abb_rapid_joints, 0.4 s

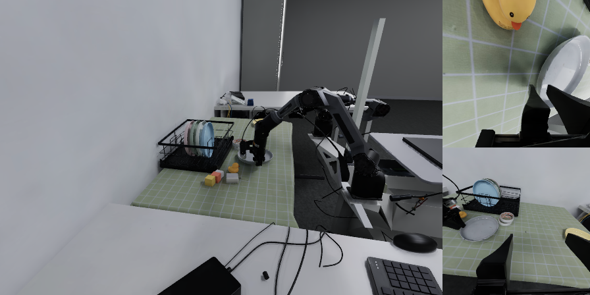R joints -2 1 1 -8 23 1, 173 -319 196, 93 -7 -37, -4 -99 10, 100. L joints -29 129 -80 -39 36 -7, 350 -11 29, 0 -45 -89, 5 -89 45, 28. Camera 404 1121 576, 10 -92 -39, -99 -11 0
T_ROB_R: MoveAbsJ [-2.0,0.9,1.4,-7.6,23.4,1.2], vmax, fine, tool0;
T_ROB_R: g_MoveTo 99.8;
T_ROB_L: MoveAbsJ [-29.3,128.5,-80.1,-39.5,36.3,-7.2], vmax, fine, tool0;
T_ROB_L: g_MoveTo 27.8;

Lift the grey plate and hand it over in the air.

T_ROB_L: MoveAbsJ [-30.0,131.0,-81.5,-40.9,34.1,-5.8], vmax, fine, tool0;
T_ROB_L: g_MoveTo 0.0;
